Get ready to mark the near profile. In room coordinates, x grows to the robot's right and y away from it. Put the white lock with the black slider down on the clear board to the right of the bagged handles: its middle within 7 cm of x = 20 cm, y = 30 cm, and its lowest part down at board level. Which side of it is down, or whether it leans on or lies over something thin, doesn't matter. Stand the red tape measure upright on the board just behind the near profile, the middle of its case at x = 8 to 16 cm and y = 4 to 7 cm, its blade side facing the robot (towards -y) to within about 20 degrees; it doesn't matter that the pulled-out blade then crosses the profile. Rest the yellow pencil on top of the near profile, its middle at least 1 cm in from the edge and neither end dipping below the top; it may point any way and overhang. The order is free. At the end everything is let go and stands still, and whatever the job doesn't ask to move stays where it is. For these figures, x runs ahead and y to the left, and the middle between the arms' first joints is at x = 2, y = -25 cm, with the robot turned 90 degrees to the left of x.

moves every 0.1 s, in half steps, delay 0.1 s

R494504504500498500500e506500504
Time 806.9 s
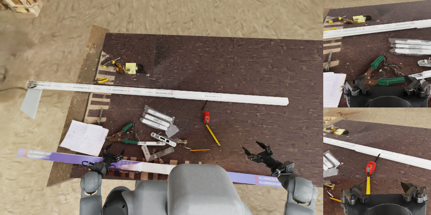C565 R622750311471559575593501536090e614713167 L432786317525560576595500470089e424742173

R477516518498490500500e523502518
R454532535496480498500e547502539
R429546551496470496500e568502560
R406558558494462494500e582500581
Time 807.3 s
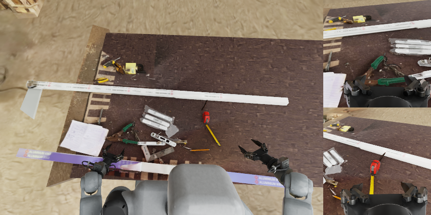C565 R616755316465561571590501544090e620713173 L432786317525560576595500470089e424742173

R388570558491454493500e591494602
R375578550489448489500e594486622
R370588537489444485500e589478638
R371592519489442481500e578470651
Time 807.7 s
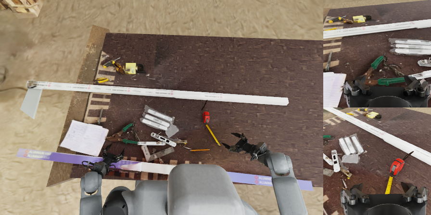C565 R594770325449568553572499570090e637712193 L432786317525560576595500470089e424742173

R384596500486440475500e567460660
R399596485486440473500e551450665
R424592475488442471500e533442660
R452588465490446469500e516438651
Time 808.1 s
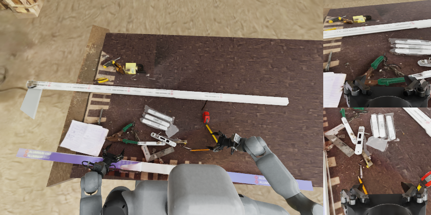C565 R571792324447582522533496594090e649703226 L432786317525560576595500470089e424742173

R475580462490450469500e503440636
R491570460490456473500e492444619
R510552473494464474500e486448595
R515534485497474480500e487460571
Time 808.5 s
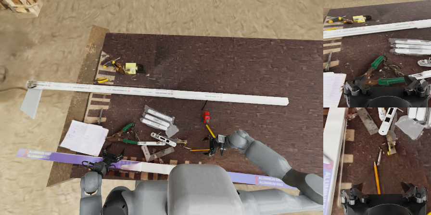C565 R568805316459591504506498600090e650693247 L432786317525560576595500470089e424742173

R509520489497484488500e489474543
R506508498500494496500e495488518
hold
hold
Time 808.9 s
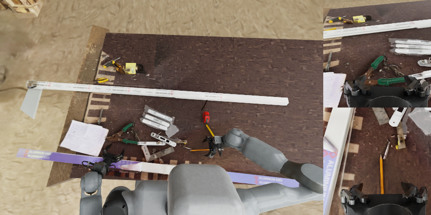C565 R570809314465594499496499600090e648689255 L432786317525560576595500470089e424742173

hold
hold
R494510500500500500460
R490522501500500500460
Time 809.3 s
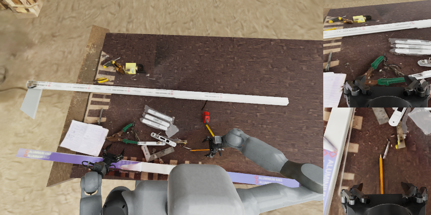C565 R570809315465594500496499600085e648688256 L432786317525560576595500470089e424742173

R490528497498498500460
R490528497498498498462
R490528499500500498473
R492528497500500500486
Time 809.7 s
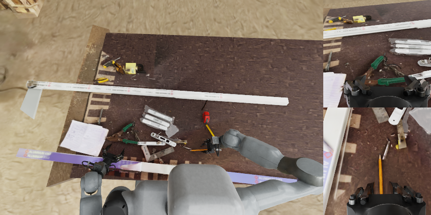C565 R568814315465594500496499600031e646688261 L432786317525560576595500470089e424742173

R496518494
R496512496
R496510500
R496510500500500500491
